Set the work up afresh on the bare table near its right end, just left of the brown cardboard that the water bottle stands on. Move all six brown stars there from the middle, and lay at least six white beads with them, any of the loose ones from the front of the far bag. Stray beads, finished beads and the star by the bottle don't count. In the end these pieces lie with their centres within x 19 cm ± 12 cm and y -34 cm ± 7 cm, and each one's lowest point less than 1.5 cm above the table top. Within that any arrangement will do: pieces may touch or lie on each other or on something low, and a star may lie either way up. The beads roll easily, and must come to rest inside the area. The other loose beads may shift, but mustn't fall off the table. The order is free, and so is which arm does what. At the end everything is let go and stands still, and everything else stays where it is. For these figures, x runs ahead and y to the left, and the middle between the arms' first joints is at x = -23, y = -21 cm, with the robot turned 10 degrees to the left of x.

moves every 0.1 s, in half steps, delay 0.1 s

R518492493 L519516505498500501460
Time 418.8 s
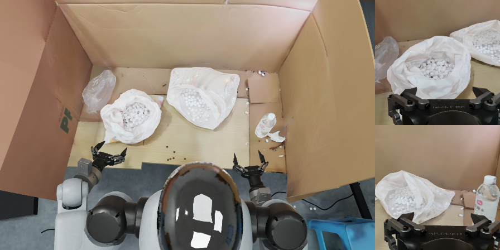C568 R560770330489528595599499512102e577714174 L421768335525558578596499471102e415720187

R534482485 L540532509496500501460
R551472477e544444491 L570548513478502505460e444516542
R558468474e548434490 L582558516465504510460e306448610
R561468474 L595554519463508514460
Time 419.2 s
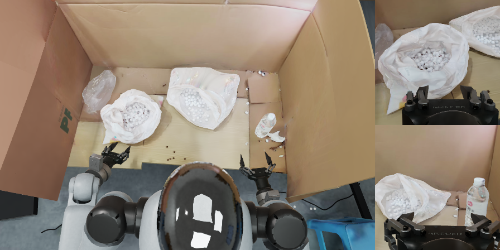C568 R568766326489528595599500511102e581707173 L429776337522566572596498472054e406721195

R561470474 L593578505453508518473e254392788
R561470474 L598592501446508523488e326444832
R561470474 L587598500443508528500e405482848
R546476478 L568602499439508533500e475500833
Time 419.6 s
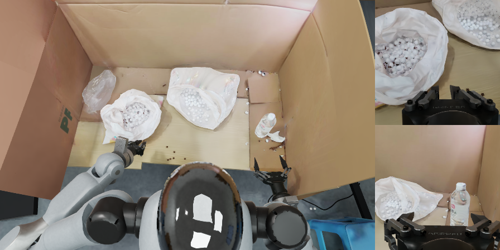C568 R581760321489528595599500512102e586695171 L450785342523580555595494469021e373713234

R533486484 L559604504438506537500e526508826
R517494492 L553606509436508541500e559494829
R506500498 L554604516434510545500e591488824
L536586522450510543500e589476770
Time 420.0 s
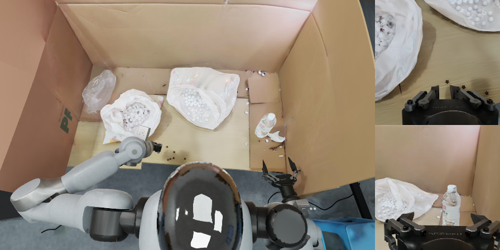C568 R586757318489528595599499512102e586689170 L466798341521593531594489469021e373718271

L515564532469510538500e577464708
L492534532487506528500e548466620
L483512521499502511500
L494506499
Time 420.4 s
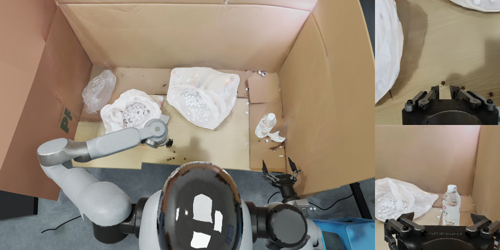C568 R586757318489528595599499512102e586689170 L471808344505599514594500466021e384715302

hold
hold
hold
L498516501
L501532502
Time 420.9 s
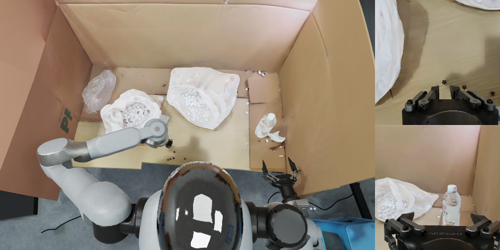C568 R586757318489528595599499512102e586689170 L470808345505599514594500466021e384715302

L503546497
L503548497e511492520
L500536497e508480527
L497522503
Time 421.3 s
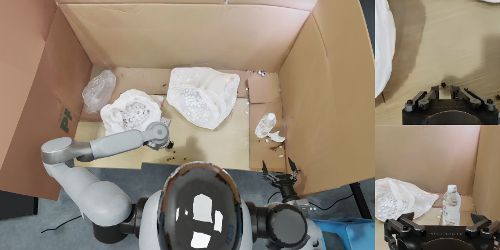C568 R586757318489528595599499512102e586689170 L471817344505599513594500465021e386716303

L501510502
L502506499
L499504498
L499504498e502494506
L499504498
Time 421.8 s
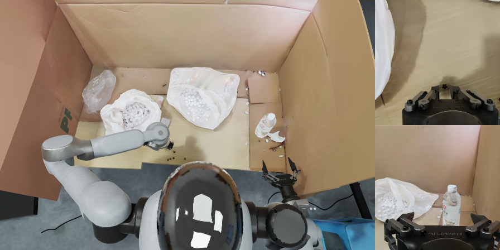C568 R586757318489528595599499512102e586689170 L471818345505599514594500465020e386715305

L499506498
L499504498
L499504498
L499504498500498500486
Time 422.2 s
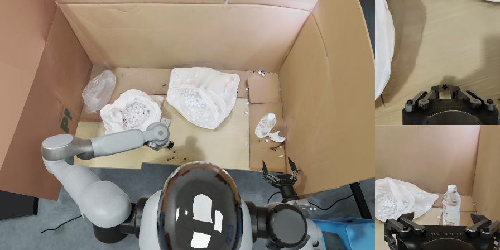C568 R586757318489528595599499512102e586689170 L471818345505599514594500465020e386714306

L499504498500498500486
L497504497498500501492e502486512
Le502486512
hold
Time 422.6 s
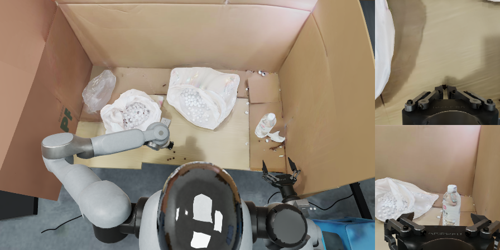C568 R586757318489528595599499512102e586689170 L471818345505599513594500465009e386713307

hold
hold
hold
L501476494
L501452492500502500500
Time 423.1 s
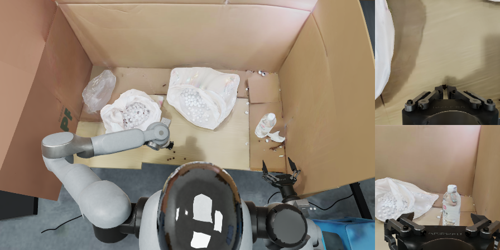C568 R586757318489528595599499512102e586689170 L471818344504599513594500466009e387712308

L559440494506514495500
L611446491509522492500e548494556
L641468481507526492500e576506575
L635488486508526494500
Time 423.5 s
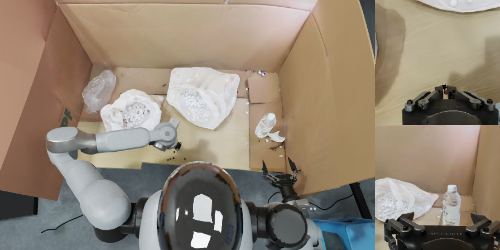C568 R586757318489528595599499512102e586689170 L485809342508598516590499456009e392712313

L636498488508526494500
L632498492507524497500
L632500489506524495500e609502559
L632500492506524495500e611492555
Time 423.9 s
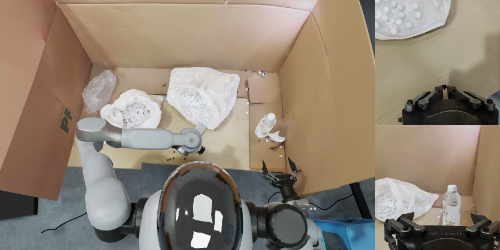C568 R586757318489528595599499512102e586689170 L514808339516597518580498440009e413717325

L630498498509524495500
L631500494509526495500
L617510496507522497500
L610516499507520497500e603482523
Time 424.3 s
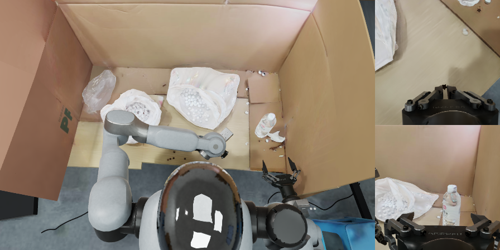C568 R586757318489528595599499512102e586689170 L542808337524595520568498426009e435718333

L575536504506516498500e579474519
L547544514507514499500
L514544514504506502500
L506532508
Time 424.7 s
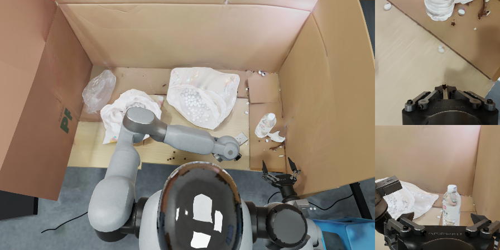C568 R586757318489528595599499512102e586689170 L557813337528594520559500419009e449717335

L499518506500500500511e516476510
L500504503500500500511e515466516
L496496508501500502508
L498498504
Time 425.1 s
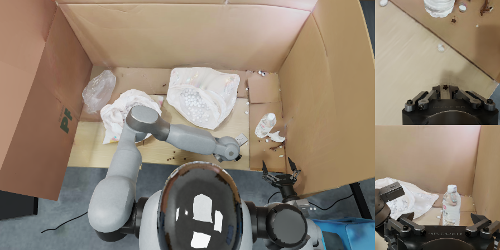C568 R586757318489528595599499512102e586689170 L557818337528594520559499419018e452715336

L498498504
L500498503
hold
hold
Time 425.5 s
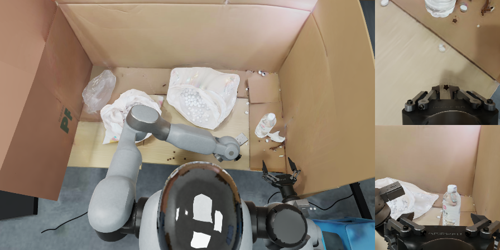C568 R586757318489528595599499512102e586689170 L557818337528594520559500419019e452714336

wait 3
L495480497
L488460492
L449448487497486503500
L414446482494474505500
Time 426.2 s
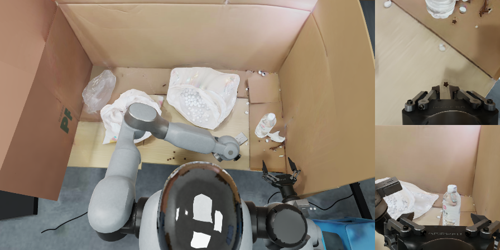C568 R586757318489528595599499512102e586689170 L554813336526594520561500421019e449712337

L393464481492470506500
L387482481491470505500
L380494481491470505500
L380496481491470505500
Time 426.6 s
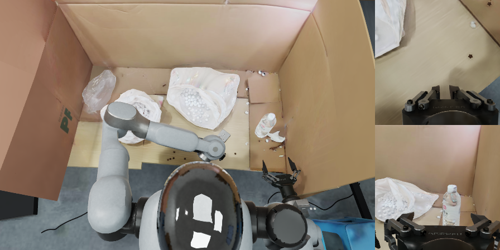C568 R586757318489528595599499512102e586689170 L531807334517597520578499437019e432709336

L380496478489470506500
L380498481489470506500
L392502484491472505500
L401508485492474506500
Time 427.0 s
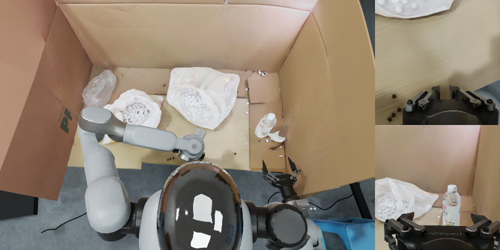C568 R586757318489528595599499512102e586689170 L505807331509598516590499456019e413707330

L437518489495484504500
L468526492498494501500
L488518494
L492508499
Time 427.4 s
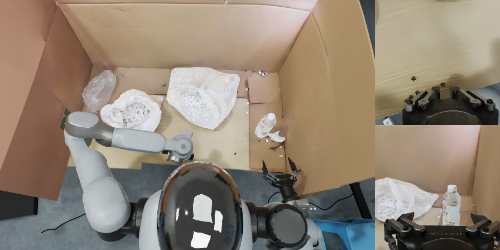C568 R586757318489528595599499512102e586689170 L494811329505599514594500465019e404707325

hold
hold
hold
hold
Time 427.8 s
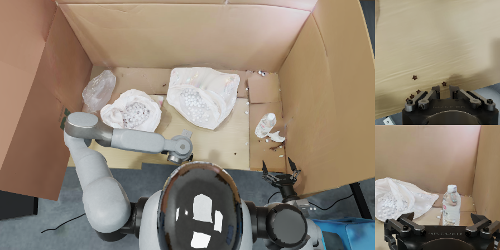C568 R586757318489528595599499512102e586689170 L494811329505599514594500466019e404707325

hold
L500508500
L501518502
L502528499
L503532497
L500526497
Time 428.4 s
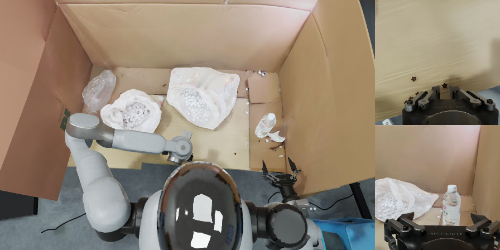C568 R586757318489528595599499512102e586689170 L494814330505599514594500466019e404709325

L500516500
L502508499498500501487
L502504499498500501487
L502502499500500500492
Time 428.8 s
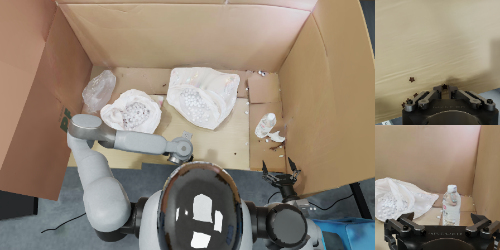C568 R586757318489528595599499512102e586689170 L494818330505599514594500466012e405710325

hold
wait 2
L499478496
L499456493
L543442509505514496500
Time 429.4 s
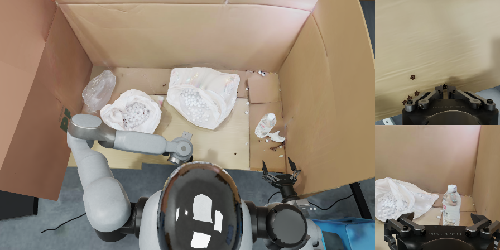C568 R586757318489528595599499512102e586689170 L493816329504599513594501466009e406710325

L586442524509528492500
L617464524510532490500
L622488525509530492500
L624498513509530495500
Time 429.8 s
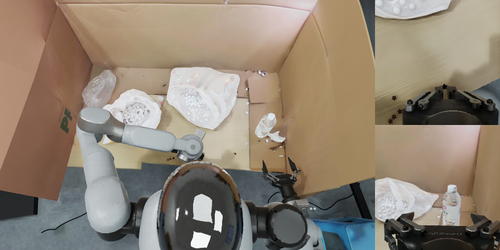C568 R586757318489528595599499512102e586689170 L511808331512598517586498449009e416708331

L626496509509530492500
L625498502509528492500
L621500498511528494500
L610510494508526494500e584522502
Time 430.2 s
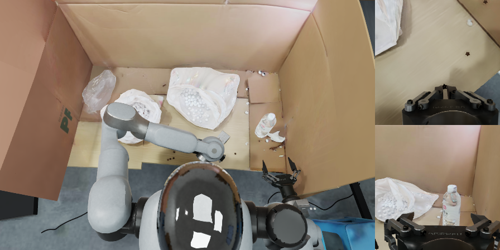C568 R586757318489528595599499512102e586689170 L538807332521596520573499431009e436711336

L593522497506524495500e572522496
L562536504505518496500
L538544506504514499500
L511544504501506502500
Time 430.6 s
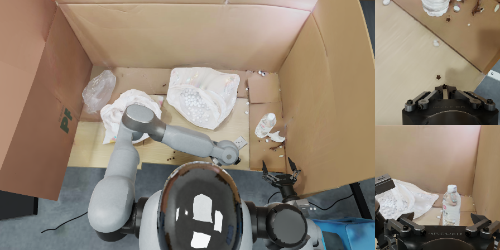C568 R586757318489528595599499512102e586689170 L555812331528594520560499420009e449714336

L505530503
L501514504501500502511
L501502502500500500511e509486505
L502498499500500500509e506484508
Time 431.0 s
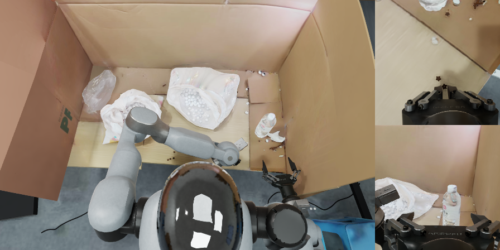C568 R586757318489528595599499512102e586689170 L556818331528594520559500419014e451716335

L500496503
hold
hold
hold
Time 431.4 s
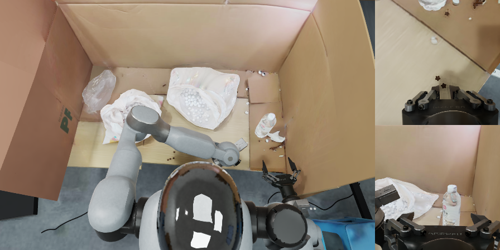C568 R586757318489528595599499512102e586689170 L556818331527594520559500419019e452714336

hold
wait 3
L491476495
L480452491500496500500
L433446497496484501500
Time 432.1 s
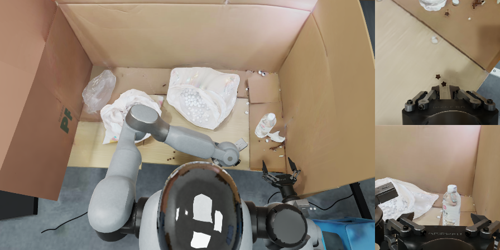C568 R586757318489528595599499512102e586689170 L554814331527594520559501420019e450713336

L392454500493474503500
L367474507492470506500
L370486504491472505500
L365496511491472505500e381494470
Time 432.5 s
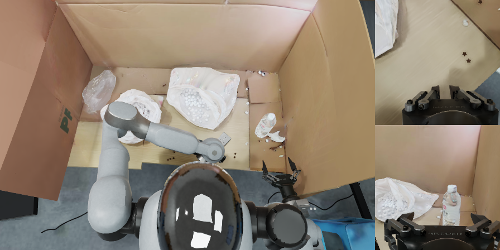C568 R586757318489528595599499512102e586689170 L532808332519596520574499432019e432709336

L363496515491470505500e381492460
L364498509489470506500
L364498509489470506500
L372502513492470506500
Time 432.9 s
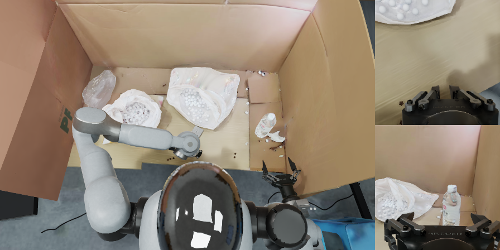C568 R586757318489528595599499512102e586689170 L502807335510598516587499450019e408706328

L378506514494472505500
L419516508494482502500e444494455
L455526505497492503500e474506474
L488518502
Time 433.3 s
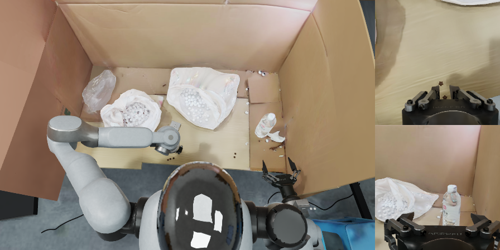C568 R586757318489528595599499512102e586689170 L482809337505599514594500465019e393702319

L491508502
L496504498
L496504498
L496504498
L496504498
L497504500
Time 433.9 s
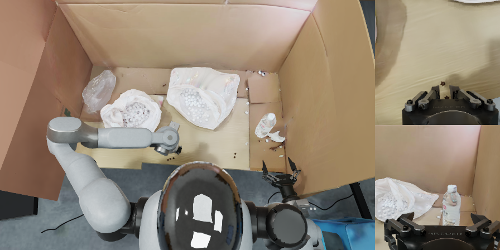C568 R586757318489528595599499512102e586689170 L481811338505599513594500466019e393703318

hold
hold
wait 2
L498510501
L498520501
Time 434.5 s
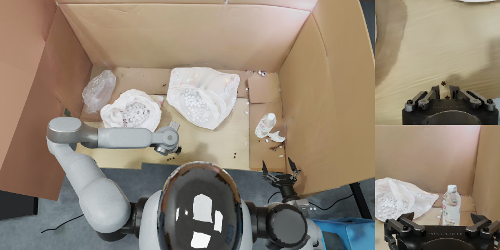C568 R586757318489528595599499512102e586689170 L480811338505599513594500466019e393703318

L498528501
L501530502
L501524502
L501516502
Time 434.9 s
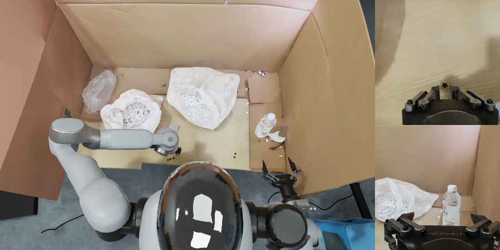C568 R586757318489528595599499512102e586689170 L480817338505599513594500466019e393705318

L504506502502500499486
L503502500502500499486
L500502500500500500492
Le503492507
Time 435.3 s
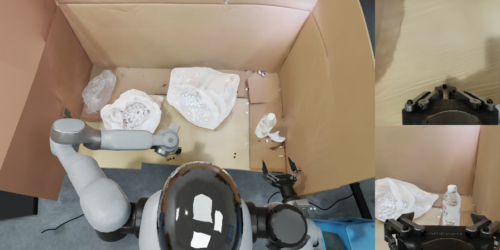C568 R586757318489528595599499512102e586689170 L480818338505599514594500465009e394706318

Le503492507
hold
hold
hold
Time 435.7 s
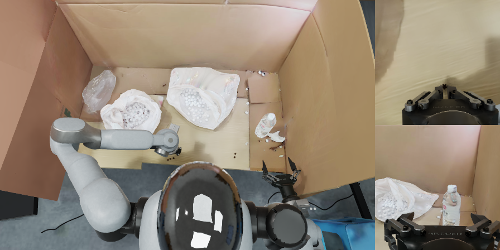C568 R586757318489528595599499512102e586689170 L480818338505599514594500465009e394705319

L502476496
L502452493
L555442492505514496500
L606446492509528492500
L638466487510532490500
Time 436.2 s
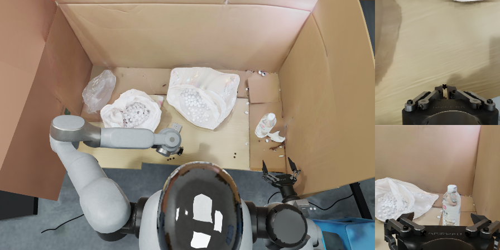C568 R586757318489528595599499512102e586689170 L486811336506599515592500460009e397703321

L636486491509530492500
L636496493508530494500e599536541
L633498496508530494500e599532534
L633498496509528492500
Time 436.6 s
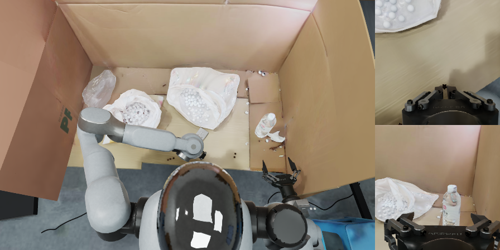C568 R586757318489528595599499512102e586689170 L515808334515597518580499440009e416709331

L634498495509528492500
L621508495508526494500
L610516499506522495500
L572536504506518498500
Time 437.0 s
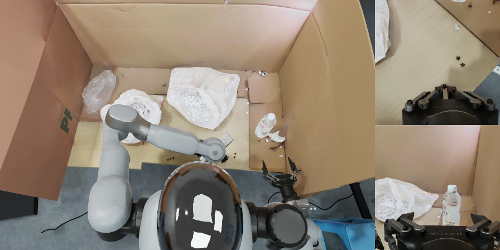C568 R586757318489528595599499512102e586689170 L542808332525595520566499424009e436713335

L547548508506514498500
L516546507503506500500e529494505
L507532505e522488508
L502512509501500502511
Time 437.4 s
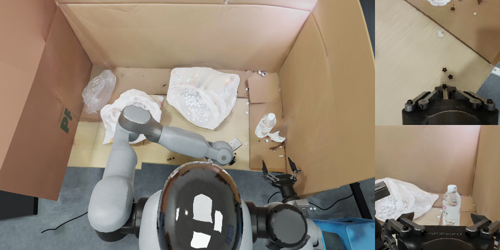C568 R586757318489528595599499512102e586689170 L550817332528594520559500419009e445715335

L502500506500500500511
L503496503502500499508
L501496504
L501496502e504488505
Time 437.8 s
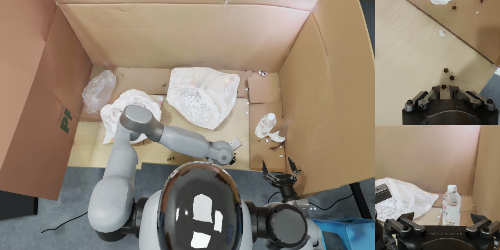C568 R586757318489528595599499512102e586689170 L551818333528594520559500419018e447714336

hold
L503496500
hold
hold
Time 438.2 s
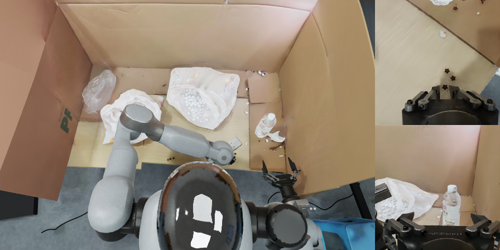C568 R586757318489528595599499512102e586689170 L550817333528594521559500419019e446713336

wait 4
L492478496
L484454490
L438446490495496504500
L399452489492494506500
L374472496493492508500
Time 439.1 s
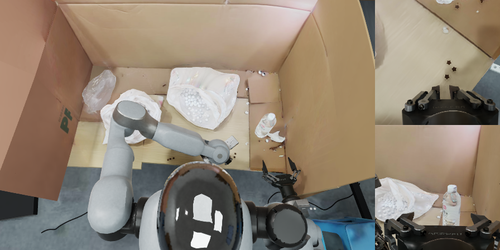C568 R586757318489528595599499512102e586689170 L541810331525595519561500421019e439708337

L373486492493492508500
L366498492493492508500
L366498492493492508500e400450475
L366498492492492509500e405444471
